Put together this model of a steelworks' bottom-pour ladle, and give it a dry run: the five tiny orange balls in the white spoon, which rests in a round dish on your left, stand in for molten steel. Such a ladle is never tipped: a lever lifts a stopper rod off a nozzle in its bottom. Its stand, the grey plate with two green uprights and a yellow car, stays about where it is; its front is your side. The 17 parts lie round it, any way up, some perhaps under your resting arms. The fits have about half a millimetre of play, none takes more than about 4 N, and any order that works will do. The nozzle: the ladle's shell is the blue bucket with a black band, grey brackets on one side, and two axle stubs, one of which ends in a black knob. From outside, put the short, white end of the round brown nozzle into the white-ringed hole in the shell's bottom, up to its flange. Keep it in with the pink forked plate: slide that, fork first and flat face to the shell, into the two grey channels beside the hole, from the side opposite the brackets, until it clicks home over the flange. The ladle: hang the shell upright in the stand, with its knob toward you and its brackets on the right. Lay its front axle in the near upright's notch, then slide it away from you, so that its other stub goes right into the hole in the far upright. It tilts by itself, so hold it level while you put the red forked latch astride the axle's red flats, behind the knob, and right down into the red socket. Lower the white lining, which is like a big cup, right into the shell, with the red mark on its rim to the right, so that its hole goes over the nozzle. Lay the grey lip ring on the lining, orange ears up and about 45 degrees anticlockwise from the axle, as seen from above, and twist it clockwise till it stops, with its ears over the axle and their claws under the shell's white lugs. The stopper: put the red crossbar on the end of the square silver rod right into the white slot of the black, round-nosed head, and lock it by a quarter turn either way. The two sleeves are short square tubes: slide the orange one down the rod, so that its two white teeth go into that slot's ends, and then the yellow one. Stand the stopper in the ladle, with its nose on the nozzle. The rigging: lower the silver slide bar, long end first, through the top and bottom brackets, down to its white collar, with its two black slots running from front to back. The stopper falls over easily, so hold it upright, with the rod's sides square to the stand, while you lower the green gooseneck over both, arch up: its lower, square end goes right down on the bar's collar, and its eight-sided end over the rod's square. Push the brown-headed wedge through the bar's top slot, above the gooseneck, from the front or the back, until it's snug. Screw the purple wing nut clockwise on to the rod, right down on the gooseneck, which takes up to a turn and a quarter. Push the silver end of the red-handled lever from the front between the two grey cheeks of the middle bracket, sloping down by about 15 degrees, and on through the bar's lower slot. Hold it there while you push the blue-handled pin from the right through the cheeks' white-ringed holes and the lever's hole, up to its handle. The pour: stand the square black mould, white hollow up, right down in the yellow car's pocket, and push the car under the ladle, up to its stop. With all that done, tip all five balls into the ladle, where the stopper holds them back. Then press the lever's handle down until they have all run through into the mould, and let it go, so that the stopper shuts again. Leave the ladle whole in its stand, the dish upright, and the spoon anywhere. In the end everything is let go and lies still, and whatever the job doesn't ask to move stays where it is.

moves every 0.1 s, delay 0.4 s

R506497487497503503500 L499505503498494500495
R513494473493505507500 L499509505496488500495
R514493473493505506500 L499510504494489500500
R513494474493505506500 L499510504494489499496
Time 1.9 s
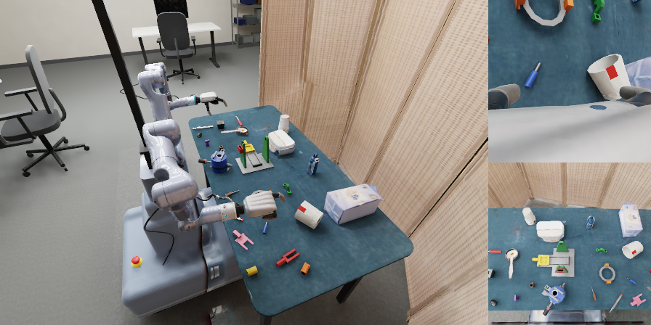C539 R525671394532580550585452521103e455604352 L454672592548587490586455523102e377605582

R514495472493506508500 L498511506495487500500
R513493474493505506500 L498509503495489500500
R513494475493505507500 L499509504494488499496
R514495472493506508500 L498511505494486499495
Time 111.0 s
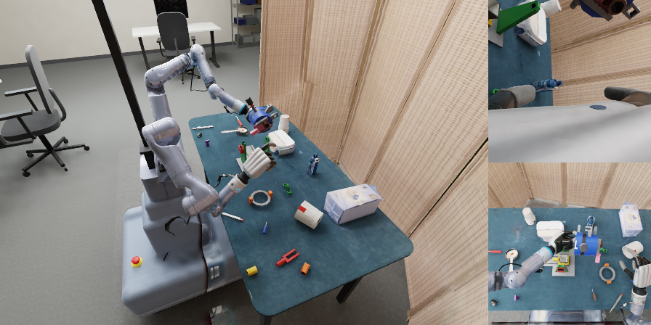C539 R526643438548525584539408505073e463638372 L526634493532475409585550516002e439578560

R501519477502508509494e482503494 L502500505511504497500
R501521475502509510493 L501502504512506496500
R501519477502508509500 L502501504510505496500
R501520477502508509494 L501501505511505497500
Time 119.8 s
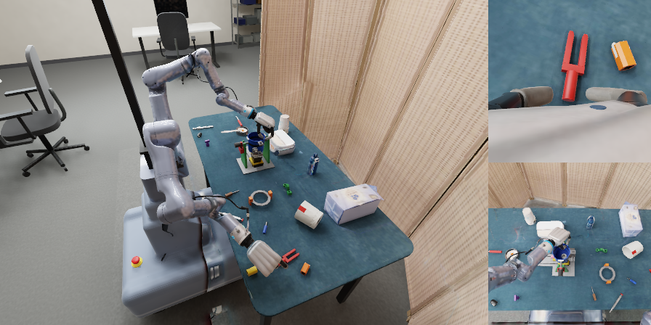C539 R532706359556574537567486427035e448634361 L525672509491596472598504482002e451575534

hold
R503506502
R506510504
R505509505
R505506503
R505506502
R504505503
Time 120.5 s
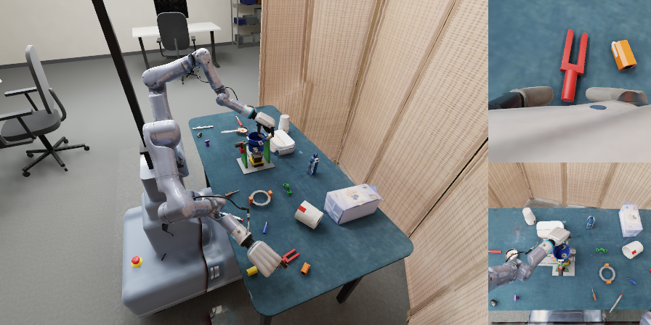C539 R533707359556574537567486427035e449635362 L526672509491596472598504482002e451575534

R503504503
R504504502
R504504502
R502502501
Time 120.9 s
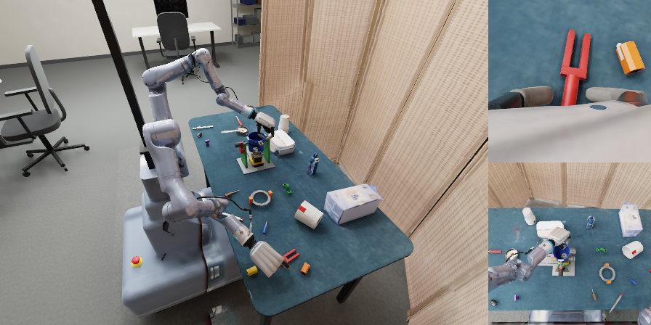C539 R535710361555575537568486428035e451637364 L526672509491596472598504482002e451575534

hold
R500501500501501500486
R500503500501501500486
R500502499501500500489
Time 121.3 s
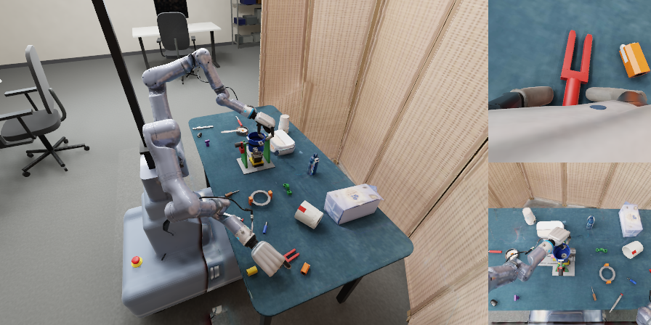C539 R536712362555575537568486428035e452639365 L526672509491596472598504482002e451575534

R500502500500500500495
R500501499500500500487
R500500499500500500489
R500500500500500500490
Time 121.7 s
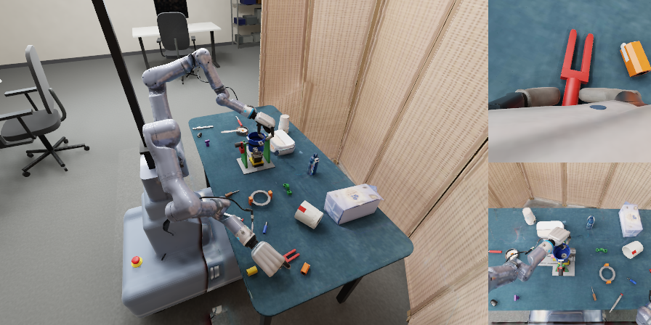C539 R536712362555574538567487427018e452639366 L526672509491596472598504482002e451575534

R500500500500500500490
R499500499500500500490
hold
hold
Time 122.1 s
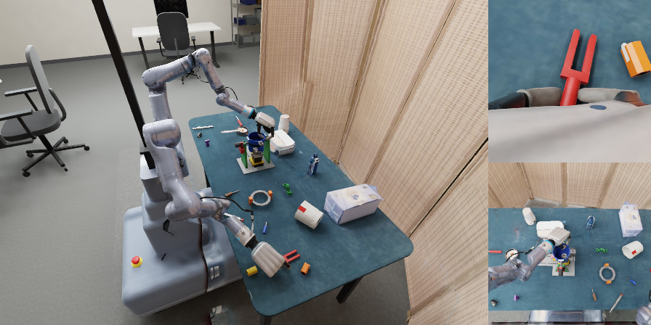C539 R536713362556574538567487427015e452639365 L526672509491596472598504482002e451575534

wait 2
R500486501
R500473502499499500490
R498471512494494497490
R493477524490488495490
R491483532489485495490
R491484531489485495490
R491485532488485494490
R491485532488485494490
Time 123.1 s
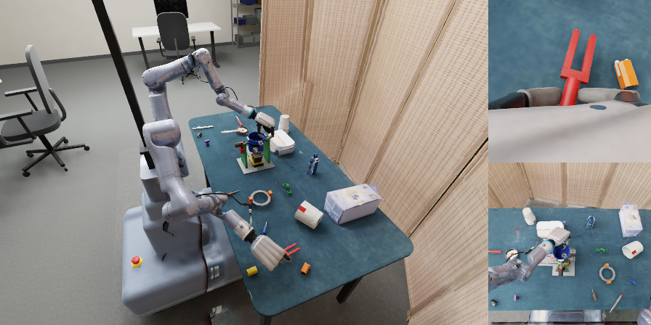C539 R535704366555575537572481433015e451636363 L526672509491596472598504482002e451575534

R491485532489485495490
R492484531489485494490
R492484531489485494490
R492485531489485494490
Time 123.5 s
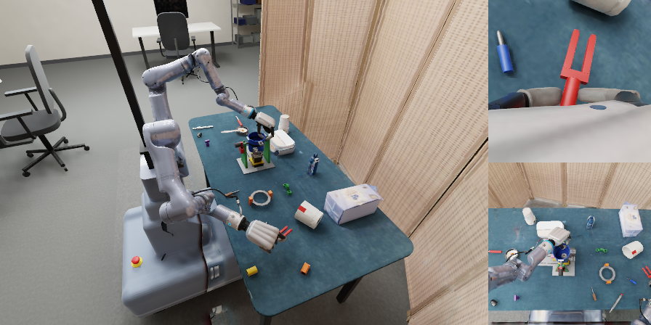C539 R531697379552577536582466454015e449637363 L526672509491596472598504482002e451575534

R492484532489485494490
R492484531489485494490
R492484532490485494490
R492484532489485494490
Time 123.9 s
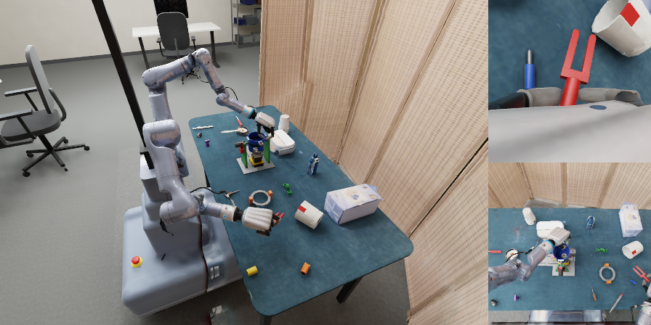C539 R527691391551579535586454479015e449637363 L526672509491596472598504482002e451575534

R492483532489484494490
R492484532490484493490
R492484532490485493490
R492485532489485494490
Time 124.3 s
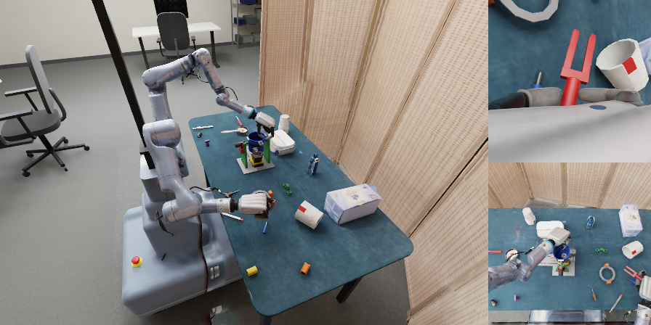C539 R523686404550580533584446506015e451636363 L525672509491596472598504482002e451575534

R492484533489485494490
R492485533489485493490
R491485534490484493490
R491486533490484494490
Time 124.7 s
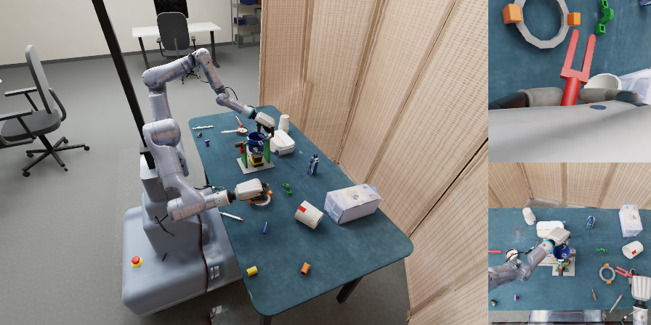C539 R520679417550581531574441533015e456633363 L525672509491596472598504482002e451575534

R491485533489485494490
R491485533489485494490
R491485534490484494490
R491486533489485493490
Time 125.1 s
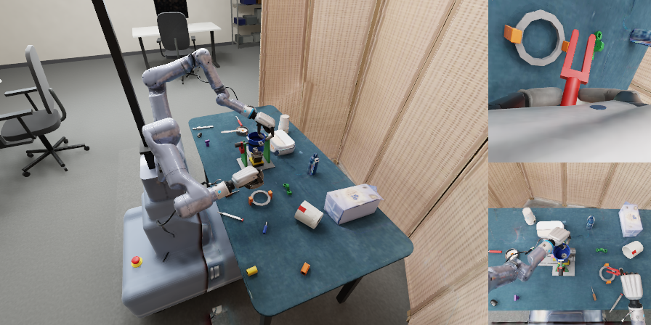C539 R516673430551581529559442556015e462629364 L525672509491596472598504482002e451575534

R491486533489485493490
R491486533490485494490
R491486532489485493490
R491486533489485493490
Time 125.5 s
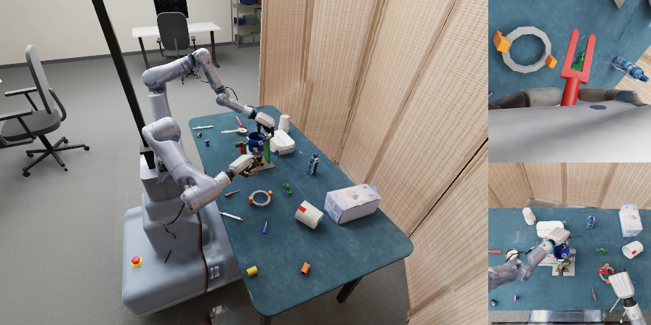C539 R512668443553580527539448576015e469622365 L525672509491596472598504482002e451575534

R491486533489485493490
R492486533489486493490
R496491520493492496490
R495492521493492496490
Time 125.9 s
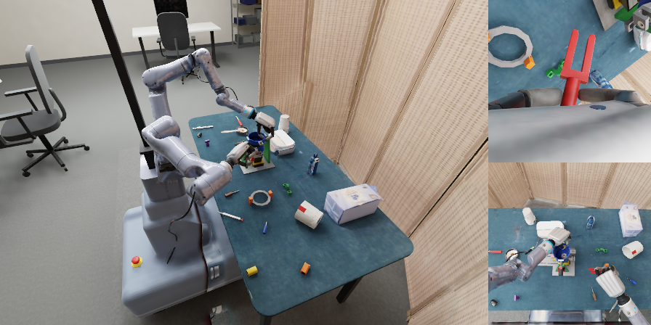C539 R508662457555579526517459589015e477613369 L525672509491596472598504482002e451575534

R494490528490488494490
R495490521494491496490
R496491520493492495490
R493491528490489494490
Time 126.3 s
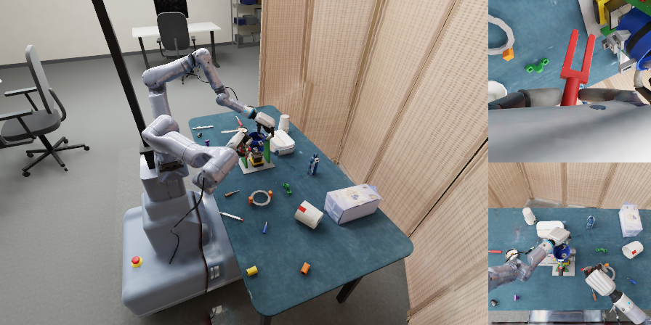C539 R505658467557578525499471596015e483602375 L525672509491596472598504482002e451575534

R494491522494492495490
R495492521493493495490
R493491528489490494490
R494490523493492496490
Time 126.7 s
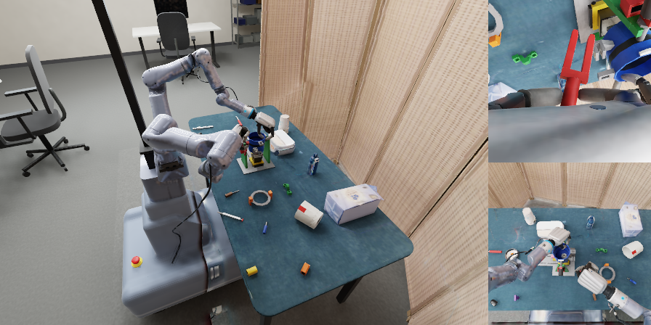C539 R502655477559577524483483597015e487593381 L525672509491596472598504482002e451575534

R495493522493492496490
R494493527490490494490
R495491523493492494490
R496494518494494496490
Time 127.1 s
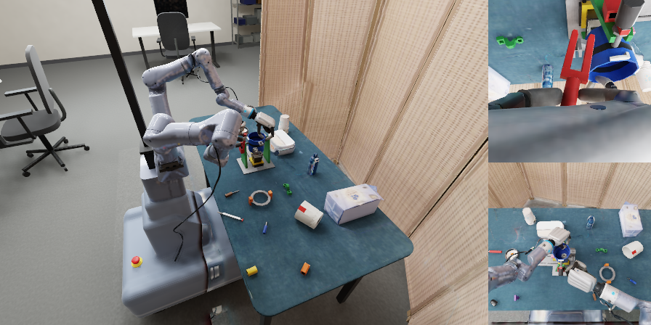C539 R500651487562575522470496595015e489583389 L525672509491596472598504482002e451575534

R496495518493494496490
R496492519494494496490
R497495515495495497490
R499496511497497497490
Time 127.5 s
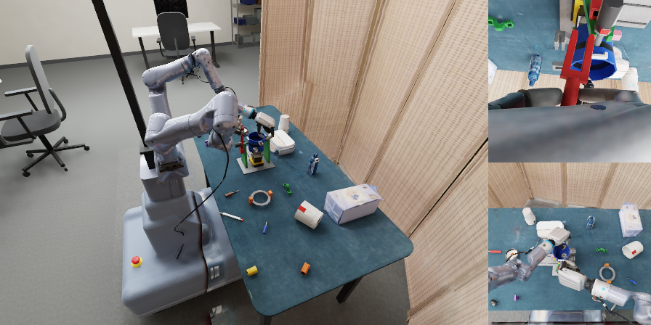C539 R497649495565573521460509591015e488575397 L525672509491596472598504482002e451575534

R499500507498498498490
R499504506
R498506505499499499490
R498506505499498499490
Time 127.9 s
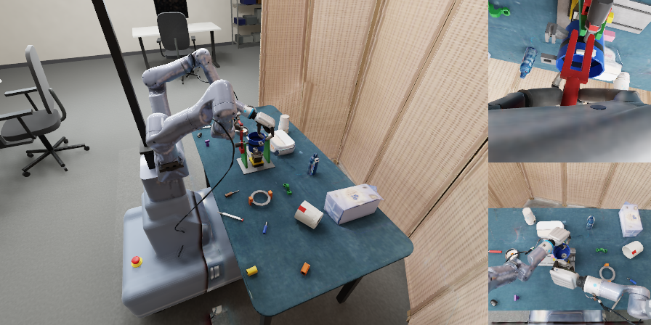C539 R495648501566572520454518587015e487570402 L525672509491596472598504482002e451575534

R499506504499498499490
R499505504
R499503503
hold
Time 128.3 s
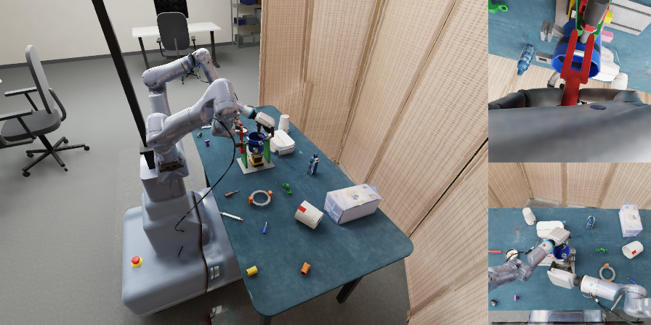C539 R495649503567571519453521586015e487570405 L525672509491596472598504482002e451575534

hold
hold
R500499503500502500490
R500499504501505501490
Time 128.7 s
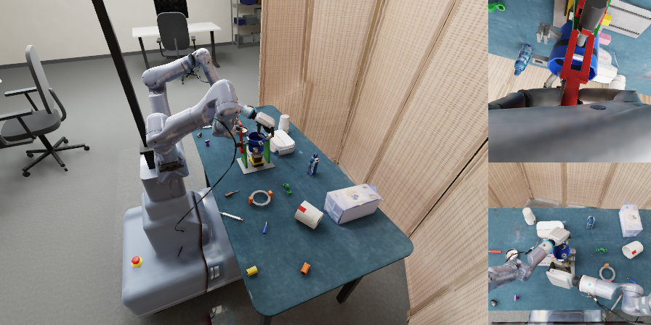C539 R495651504567571520452522585015e488571406 L525672509491596472598504482002e451575534

R498500503501504502490
hold
hold
hold
R499502500
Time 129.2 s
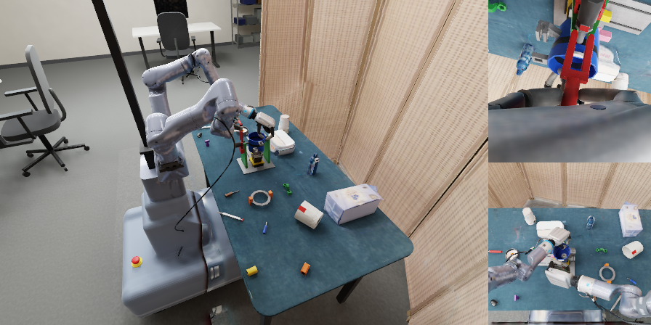C539 R495651505568571518455521587015e488571408 L525672509491596472598504482002e451575534

R499504500
R499505500
R500504500
R501503500
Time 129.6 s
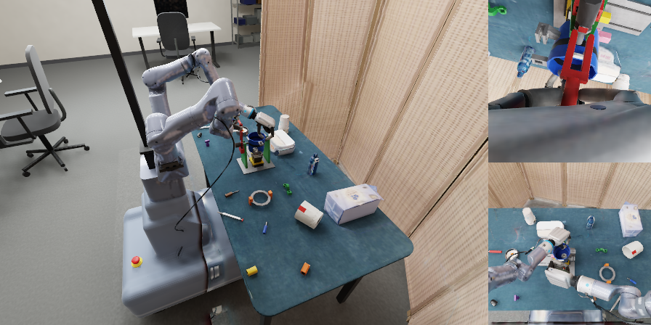C539 R495651505568571517456521587015e488571409 L525672509491596472598504482002e451575534

R502503499
R501503499
R501502499499500500490
R500502500
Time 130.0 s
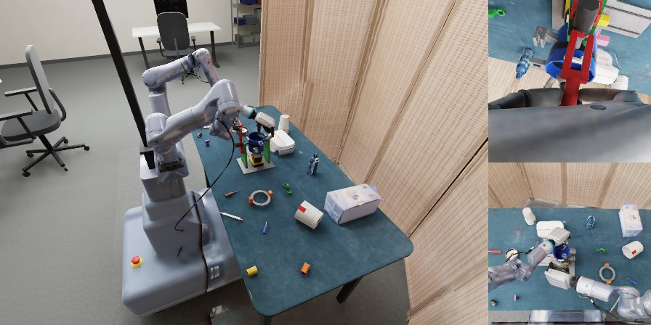C539 R494653505568571518455521587015e489572410 L525672509491596472598504482002e451575534

R501502500
R501503500
R501504500
R500504500498500501491
